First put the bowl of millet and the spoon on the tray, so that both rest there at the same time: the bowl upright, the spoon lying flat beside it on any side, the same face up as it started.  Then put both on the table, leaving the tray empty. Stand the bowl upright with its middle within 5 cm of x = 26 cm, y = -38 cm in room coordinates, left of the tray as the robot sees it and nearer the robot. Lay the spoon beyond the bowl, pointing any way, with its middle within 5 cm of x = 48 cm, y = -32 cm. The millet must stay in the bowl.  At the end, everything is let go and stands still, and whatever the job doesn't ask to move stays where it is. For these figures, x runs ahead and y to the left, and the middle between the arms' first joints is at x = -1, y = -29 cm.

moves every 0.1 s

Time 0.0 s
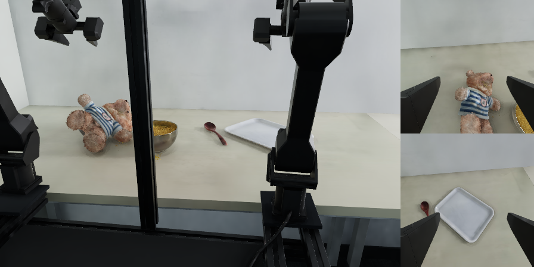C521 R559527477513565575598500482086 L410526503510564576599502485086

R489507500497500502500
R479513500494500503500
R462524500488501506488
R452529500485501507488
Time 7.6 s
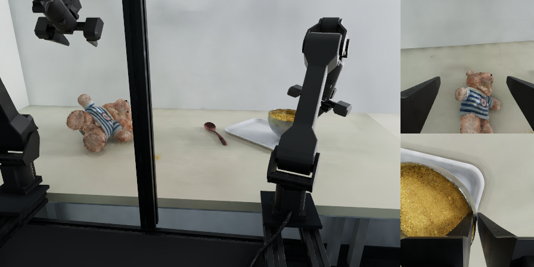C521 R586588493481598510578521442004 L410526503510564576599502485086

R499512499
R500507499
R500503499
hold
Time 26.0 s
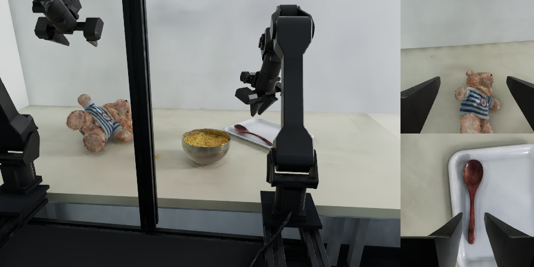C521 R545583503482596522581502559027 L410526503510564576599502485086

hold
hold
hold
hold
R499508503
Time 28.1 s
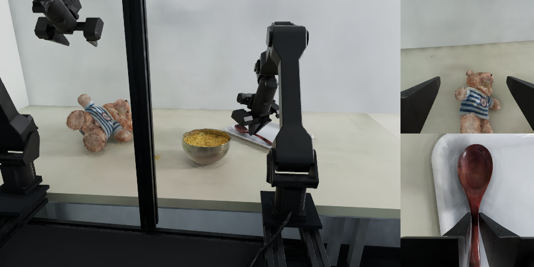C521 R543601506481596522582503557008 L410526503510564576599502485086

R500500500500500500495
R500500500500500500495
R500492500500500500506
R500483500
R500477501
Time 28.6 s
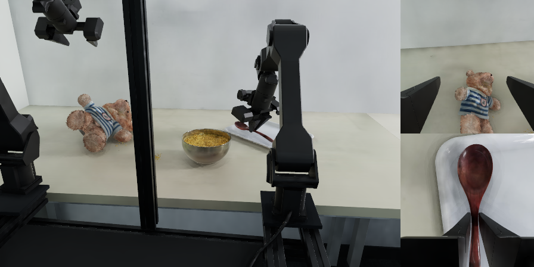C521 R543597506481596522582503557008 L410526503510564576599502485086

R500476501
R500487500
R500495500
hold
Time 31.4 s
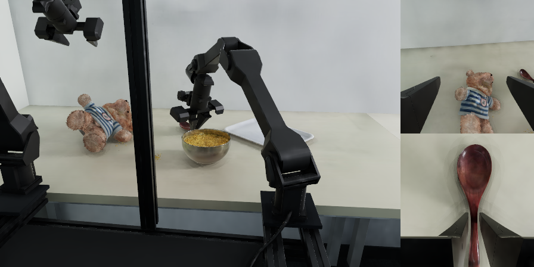C521 R494602517483596522582501557013 L410526503510564576599502485086

R500490500500500500516
R500482500
R502469496501500501514
R503461493502500501512
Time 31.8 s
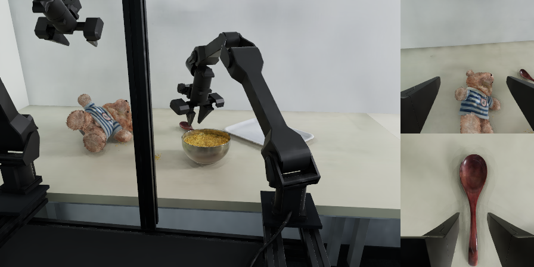C521 R494593516483596523582501557038 L410526503510564576599502485086

R509455478502499500528
R514455464500499500521
R515459459499500500528
R515463461499500500514
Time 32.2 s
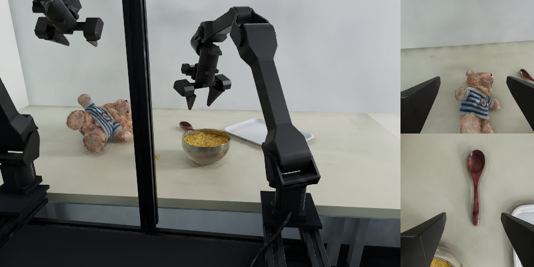C521 R499575504482595524582501558076 L410526503510564576599502485086

R512473470499500499516
R508480479499500500505
R504492490
R501497497
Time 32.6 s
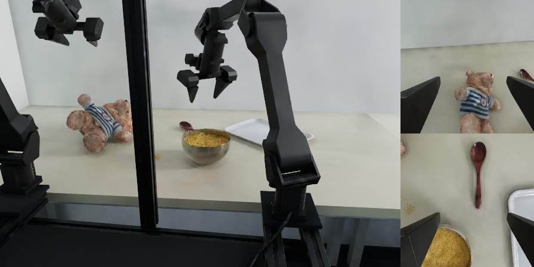C521 R502568497483596523582501557085 L410526503510564576599502485086

hold
hold
hold
hold
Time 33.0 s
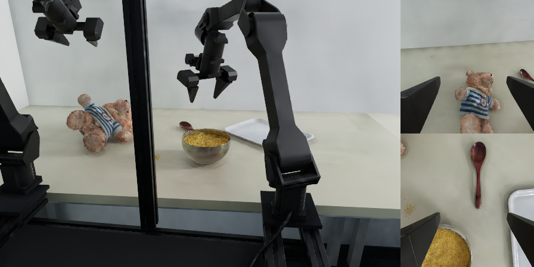C521 R502568497483596523582501557085 L410526503510564576599502485086

hold
hold
hold
hold
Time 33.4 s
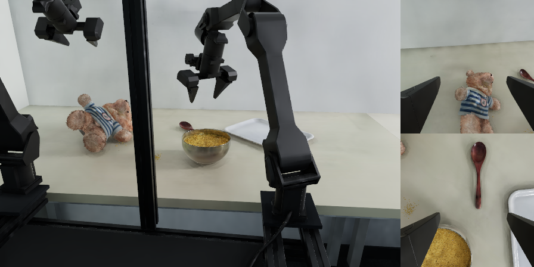C521 R502568497482596523582501557085 L410526503510564576599502485086

hold
hold
hold
hold
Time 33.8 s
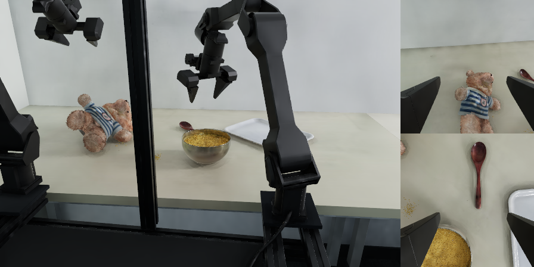C521 R502568497482596523582501557085 L410526503510564576599502485086

done
